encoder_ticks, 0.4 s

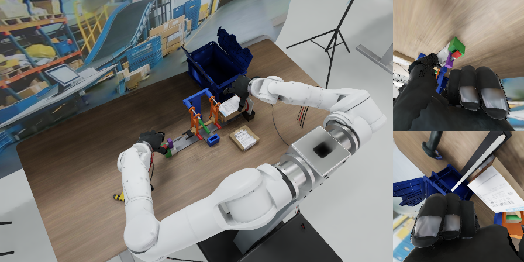R joints -68 -41 47 -114 -73 11 47, 455 -205 146, 1 0 -100, -100 2 -1, 91, tips -61 -86 189, -54 -207 189, -19 -128 102, 4 -122 105, 16 -120 95. L joints 56 -24 -33 -88 22 -25 -11, 451 241 130, -21 -46 -86, 96 -27 -9, 47, tips -28 105 196, -28 169 200, -21 118 118, -1 114 120, 10 115 110. Camera -109 453 1187, 43 -31 -85, -58 -81 0
1274,1578,2584,754,1214,2168,2579,91,-61,-86,189,-54,-207,189,-19,-128,102,4,-122,105,16,-120,95,2684,1776,1668,1042,2302,1765,1928,47,-28,105,196,-28,169,200,-21,118,118,-1,114,120,10,115,110

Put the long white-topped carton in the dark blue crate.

1263,1559,2564,789,1186,2178,2550,92,-61,-87,189,-53,-207,190,-19,-128,102,4,-122,105,16,-120,95,2684,1776,1668,1042,2302,1765,1928,46,-28,105,196,-28,169,200,-21,118,118,-1,114,120,10,115,110
